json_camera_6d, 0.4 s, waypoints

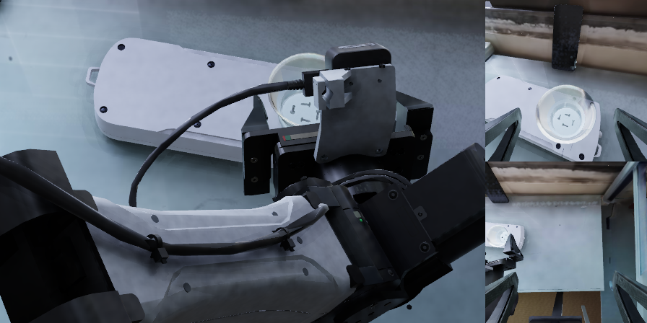R 281 -68 489, 1 -8 100, 100 7 0, 98. L 62 -47 700, -16 -67 72, 99 -13 10, 98. Camera 719, 3 -41 -91
{"right": {"position": [0.281, -0.068, 0.489], "rotation": [0.072, -0.994, -0.076, 0.997, 0.073, 0.000], "gripper": 0.098}, "left": {"position": [0.062, -0.047, 0.700], "rotation": [-0.029, -0.728, -0.685, 0.987, -0.131, 0.098], "gripper": 0.098}}

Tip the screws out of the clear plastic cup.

{"right": {"position": [0.281, -0.068, 0.489], "rotation": [0.072, -0.994, -0.076, 0.997, 0.073, 0.000], "gripper": 0.098}, "left": {"position": [0.059, -0.061, 0.728], "rotation": [-0.014, -0.731, -0.683, 0.988, -0.113, 0.102], "gripper": 0.098}}
